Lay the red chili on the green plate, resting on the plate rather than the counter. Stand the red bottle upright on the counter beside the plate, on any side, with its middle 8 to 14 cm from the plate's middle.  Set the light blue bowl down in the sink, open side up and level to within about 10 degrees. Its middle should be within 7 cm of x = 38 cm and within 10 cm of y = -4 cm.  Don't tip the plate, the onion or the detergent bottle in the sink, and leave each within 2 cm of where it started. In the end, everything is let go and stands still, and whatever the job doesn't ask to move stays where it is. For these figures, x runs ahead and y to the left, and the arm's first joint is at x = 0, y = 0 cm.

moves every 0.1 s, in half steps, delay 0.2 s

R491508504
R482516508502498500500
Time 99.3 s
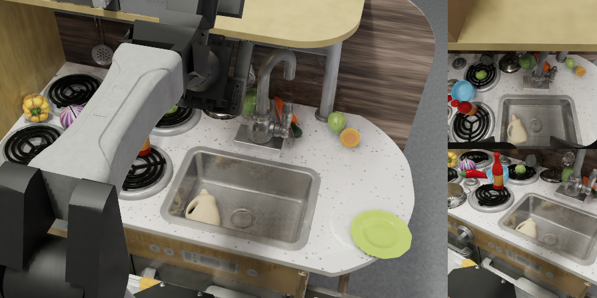C545 R494637413521568570596498473072

R460538513504494499500
R441564513502492500500
R420600509498490501500
R408618513498492501500
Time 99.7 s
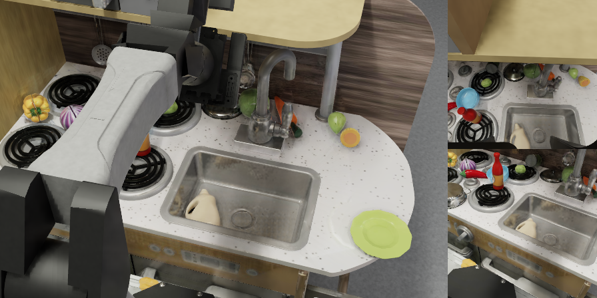C545 R491636417519562576597498477072

R407622510498492501500
R414620508498494501500
R429612505496498501495
R437614503492498500495
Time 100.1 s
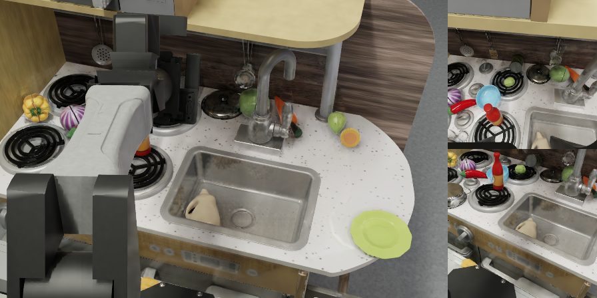C545 R475648423511555582599499487072

R451606496488500499500
R461596493488500497500
R474580490488502497500
R483572486488502497500
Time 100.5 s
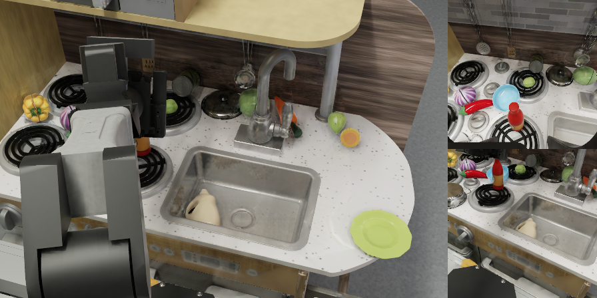C545 R463657428507551586600500492065

R495562480486504499500
R499556479486504499500
R501552480486504499500
R501552478486502499500
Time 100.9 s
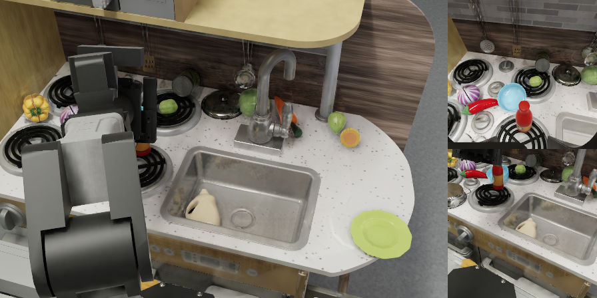C545 R460661429507550586600499492065

R501552480486502499500
R499552479486502499500
R500542482488502499500
R501524488494500499500
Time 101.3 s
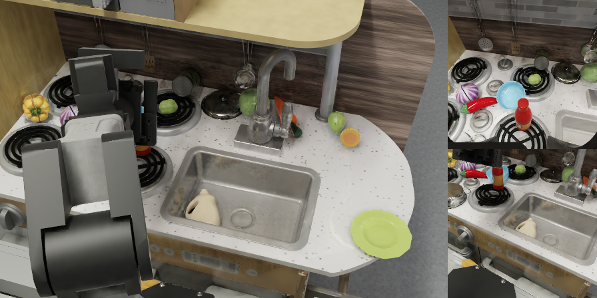C545 R460662429508551586600499492065

R501508494
hold
hold
hold
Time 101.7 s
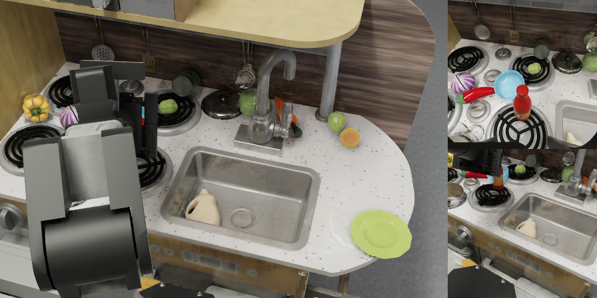C545 R460667426508556583600498491065

hold
R501504513
R502510525
R505526547
R509534564
R507524572500498500495
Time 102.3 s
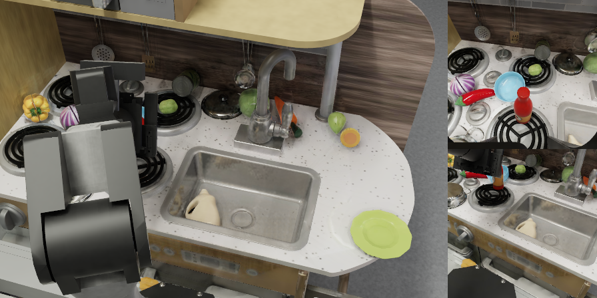C545 R460669428508555583600498491065

R508508576506498501495
R507492565508498502494
R506488553508498502500
R505482538506498501500
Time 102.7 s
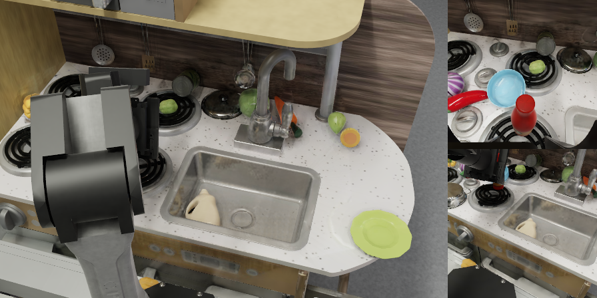C545 R460678435510558581599497490058

R505478532506498501500
R506476528506498501500
R506476526506498501500
R505478524506498501500
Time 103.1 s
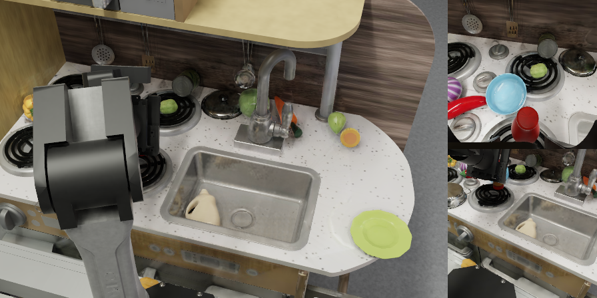C545 R460679438510557581599497490058

R504482517
R502492511
R501498504
hold
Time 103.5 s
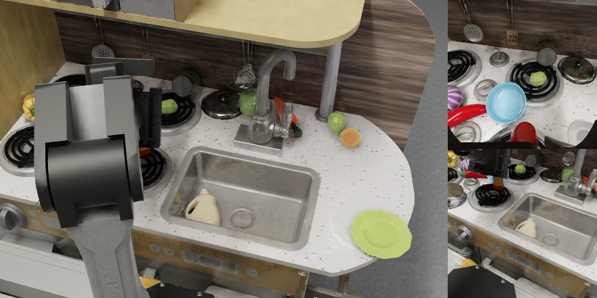C545 R461676441509555583600498491058

hold
hold
R500498500500500500460
R500498500500500500460
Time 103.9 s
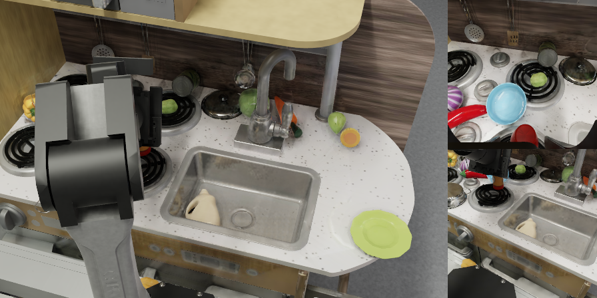C545 R461676441508555583600498491058

R500498500500500500460
R500500500500500500471
R500500500500500500473
R500500500500500500473
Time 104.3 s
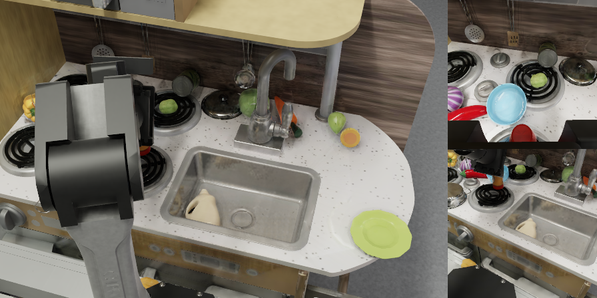C545 R461676441508555583600498491028

R500500500500500500473
R500488500
R500478500
R500460500
R500444502
R499438504508500500490
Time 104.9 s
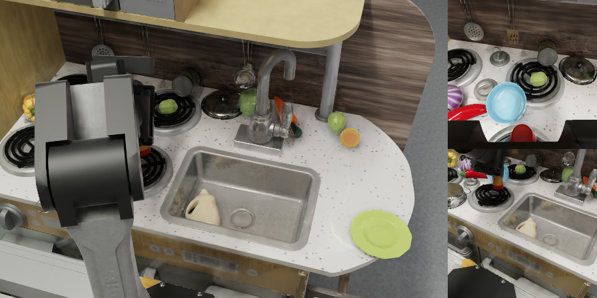C545 R461676441508557582600498491028

R498436508512500501490
R501452506510500500490
R500468500506500501490
R500476498
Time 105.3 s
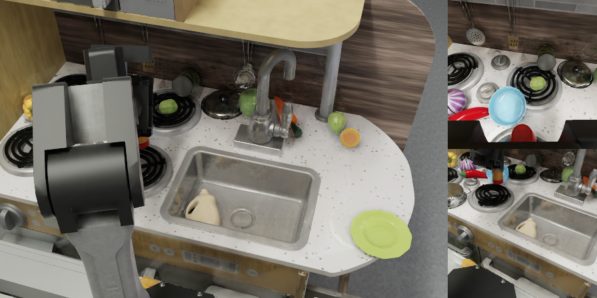C545 R461671441508557581600497491028

R500474500506500501490
R500472502508500502490
R500472502508500502490
R500476502506500501490
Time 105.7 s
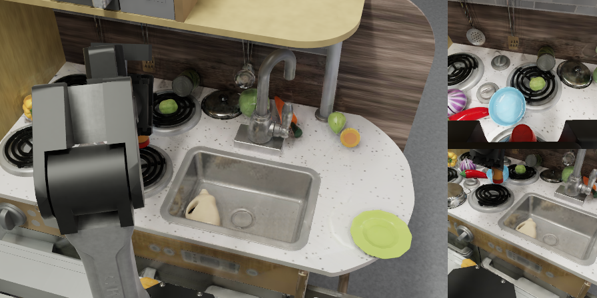C545 R461671441509558581600497491028

R500486500
R500496500
hold
hold
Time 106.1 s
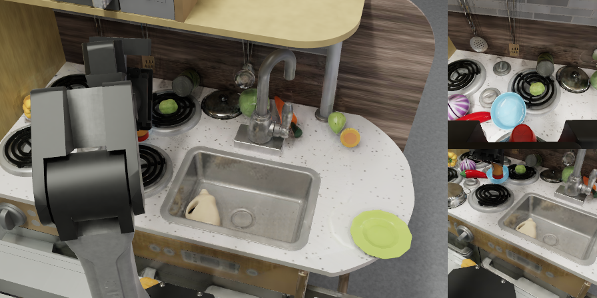C545 R461667442508555583600498491028

hold
R513502491500504500490
R527502484500506500490
R556502466498514500490
R577510447496518499490
R605522423492524498490
R620530412492528500490
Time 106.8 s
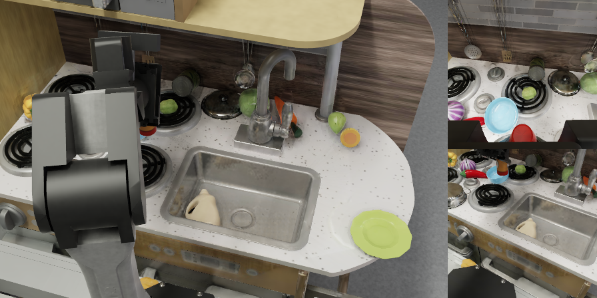C545 R467663441512552584599499486028

R630530406492528500490
R628528405492528500490
R623528406490526500490
R619530407490526500490
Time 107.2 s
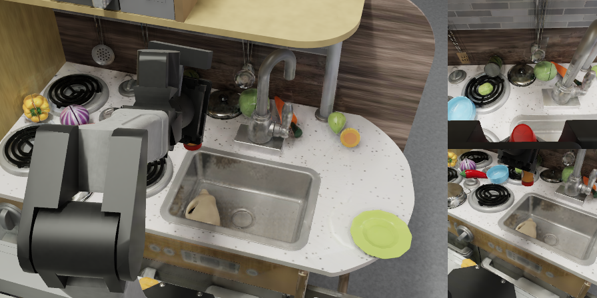C545 R489662429527552581595500468028

R614532410489524502490
R609534413491522502490
R595534422491518504490
R580534431491514504490
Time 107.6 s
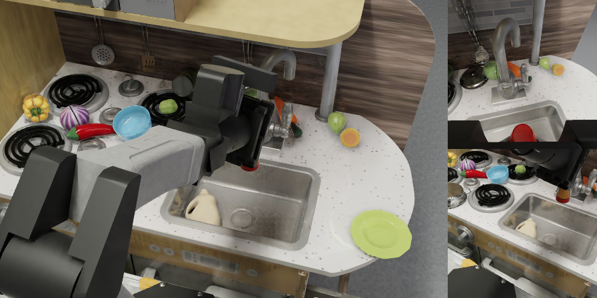C545 R513661415544552574586499450028

R558532446491510504490
R547530458493506504490
R530530470493504504490
R521530480492502506490
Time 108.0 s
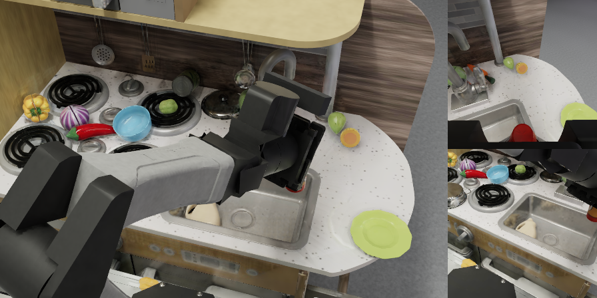C545 R529661404553552567579499439028

R508530492492498506490
R503528497493498504490
R500522502495498503490
R498520501495498503490
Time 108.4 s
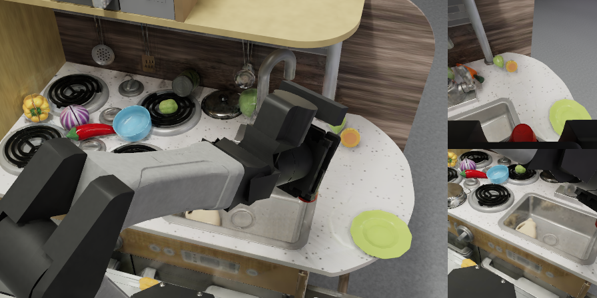C545 R533662400554553565578499437028

R498520501495498503490
R498520501495498503490
R500518502
R498512501
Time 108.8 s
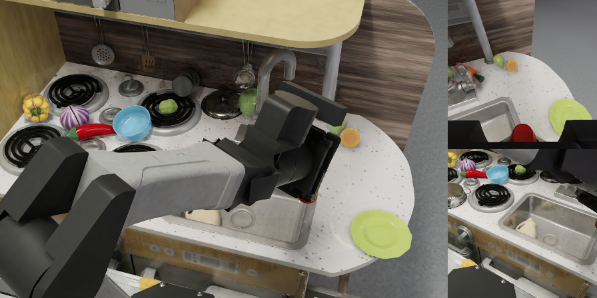C545 R533663400553554565578499437028

R498506501
hold
hold
hold
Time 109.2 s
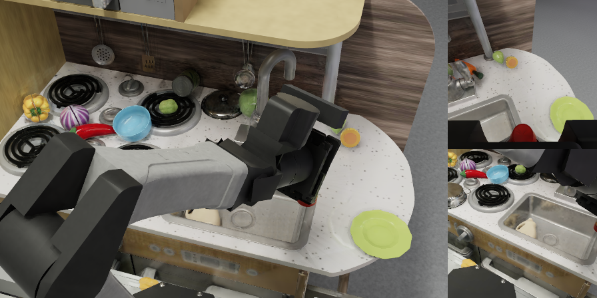C545 R533664401553555565578498438028

hold
R512512495
R525522492500504502490
R551542492499506504490
R574554491497510503490
R596546519497512503490
R613522550498512501490
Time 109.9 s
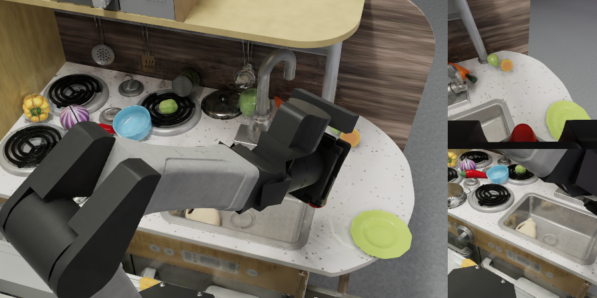C545 R539668401554554564577499436028

R616482582503512497490
R610462590506516493490
R590466579505516495490
R574482567502518499490
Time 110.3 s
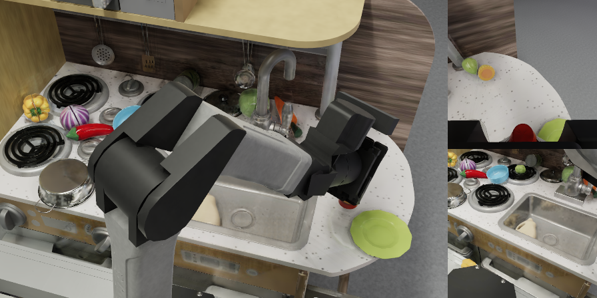C545 R556674410555557561574499433028

R544514548500514502490
R527534531500510502490
R513548513500508502490
R508548508501508502490
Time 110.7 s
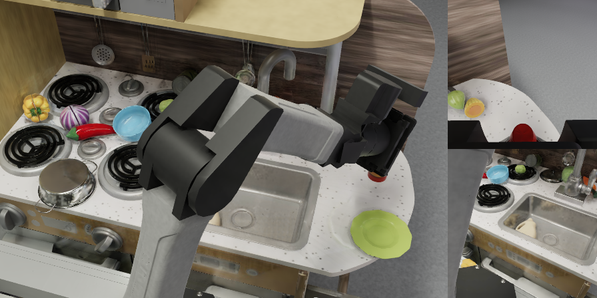C545 R567673420560555558571498429028

R503540505501506502490
R496542499499506504490
R491538494497506505490
R488534491496506507490
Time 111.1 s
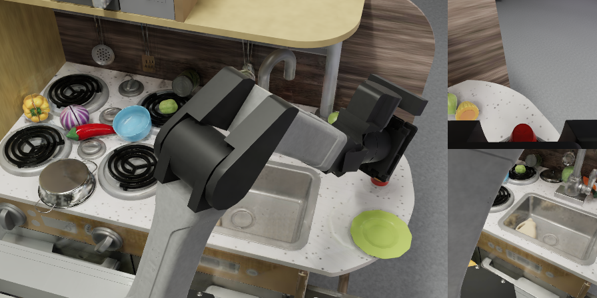C545 R570677422561553559570498429028

R488530491496504507490
R487528493496504507490
R487528493497504505490
R488528491497504505490
R489524493497504505490
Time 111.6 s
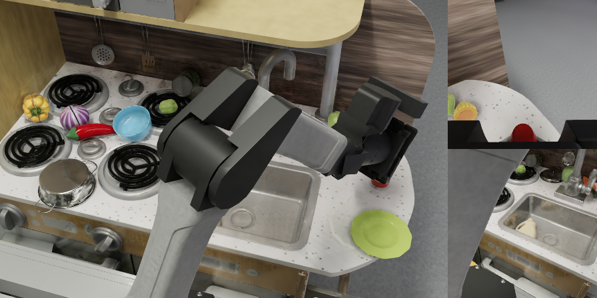C545 R570679422561553558570498428028

R493516496
R496504499
R496504499
R496504499
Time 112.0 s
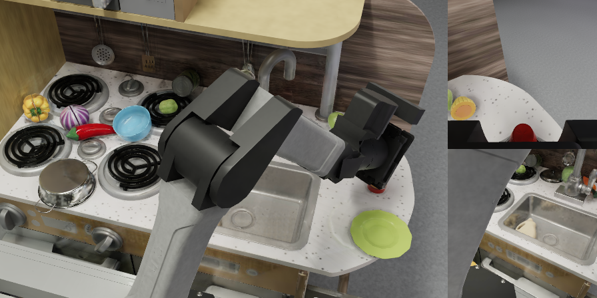C545 R569681422561555557568499427028

R496504499
R496504499
R496504499
R498504500
R498504500
R498504500
R498504500
R498504500
R498504500
R499504498
R499504498
R499504498
R499504498498500501532
R499504498498500501532
R499502498498500501529
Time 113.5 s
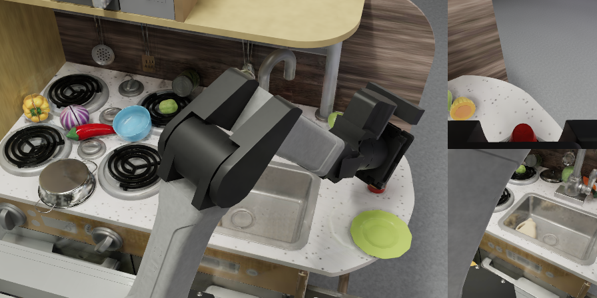C545 R569681421562555556568499427028

R505490503501500496509
R509480506503500495500
R509480506
R508480508503500495500
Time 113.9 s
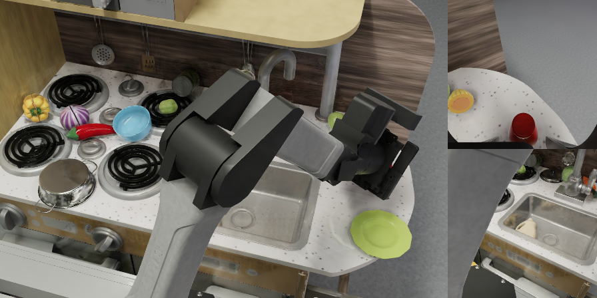C545 R568684420560558555568499427061

R499476498
R488472489
R463462464
R443448447
R422434456505498495500
R406434471507494496500
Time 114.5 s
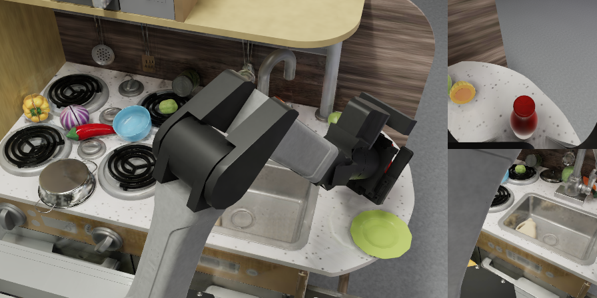C545 R564684417560559554568499427060

R382456504504490499494
R366480525503488505494
R357492539502488507494
R357494537502490509500
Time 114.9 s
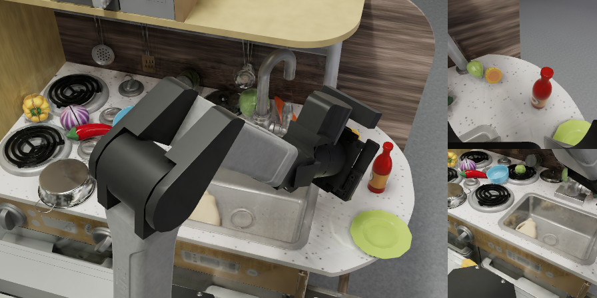C545 R546676415557557559573499431054

R363488537502492507495
R367484538504494507500
R369486538504494507495
R368488536504496507500
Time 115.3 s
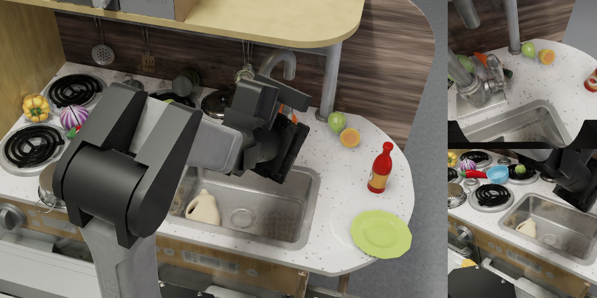C545 R520677423546560565581502442047

R369490538504496507493
R370486543506496508500
R378482547506496508494
R384480556506498508500
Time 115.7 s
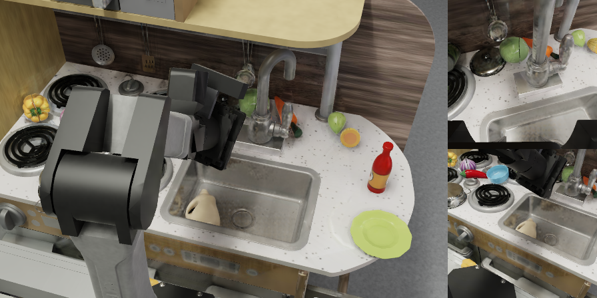C545 R494678430536563569587504451040

R396480557507498506495
R407482552509500506500
R428482542507502506500
R442484537505502505500
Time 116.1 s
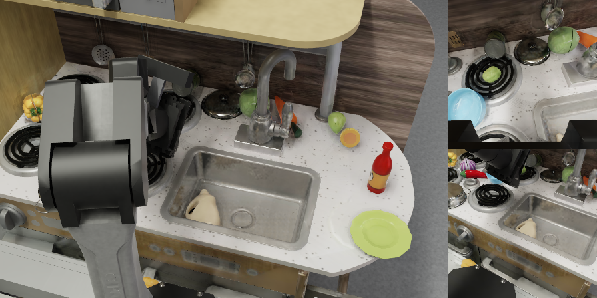C545 R472678437528564572591507458033

R461482534505504505500
R473482528505504503500
R487484520505504503500
R496484516506504501500
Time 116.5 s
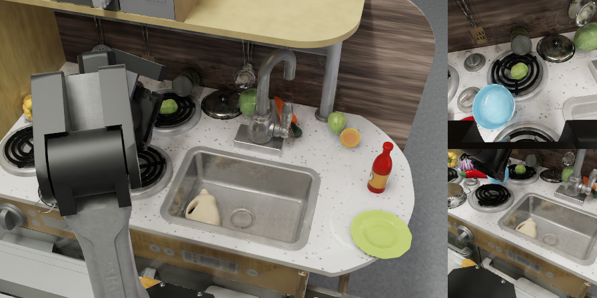C545 R462678441525564572591509460032

R501486515504504501500
R501486515
R501486515
R501486515
R501486513
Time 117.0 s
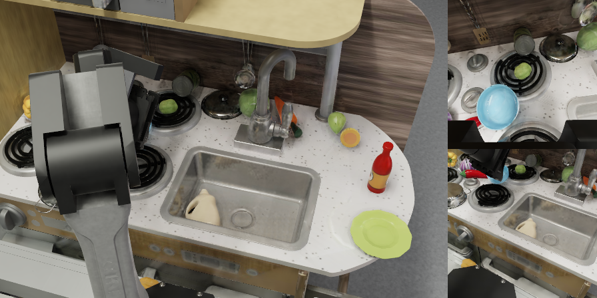C545 R461678442525564573591509460032

R501492506
hold
hold
hold
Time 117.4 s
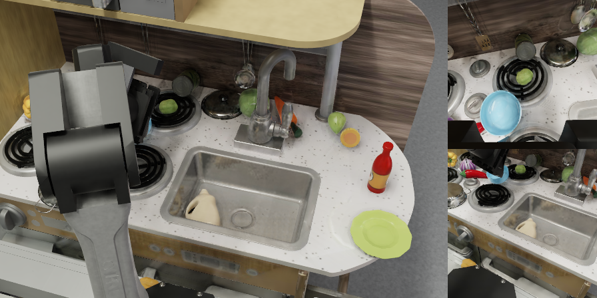C545 R461676443526563574591510459032

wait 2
R503508511
R505516522
R511528538499500498500
R515534549
R518534552
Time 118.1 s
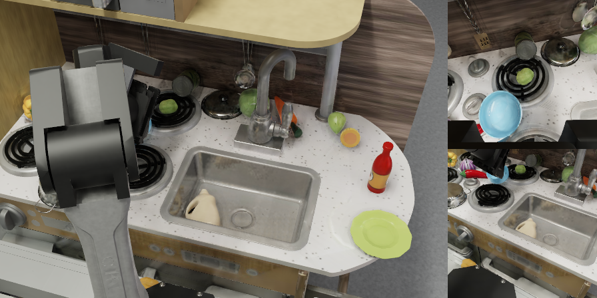C545 R460678445526563573591510459032

R526534547
R524524537
R518518527
R510506517
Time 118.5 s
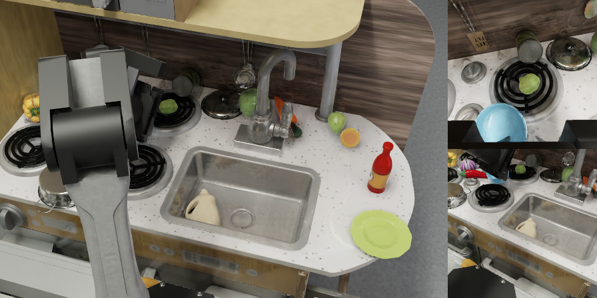C545 R462685453528563572590509458032

R507500512
R508498508
R509498506
R509500504
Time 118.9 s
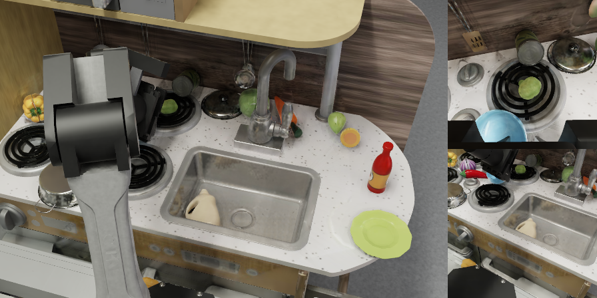C545 R462686455528563572590509458032

R509500504
R508502502
R504502501
hold
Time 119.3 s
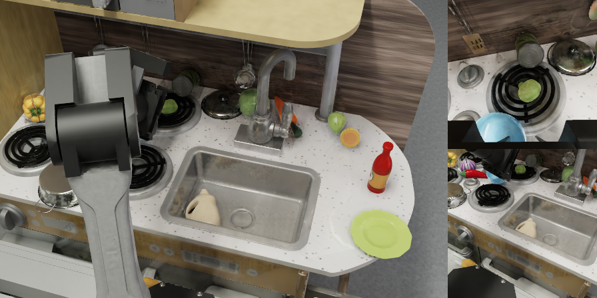C545 R463686455527563573591509459032

hold
hold
hold
R502502499500502500468
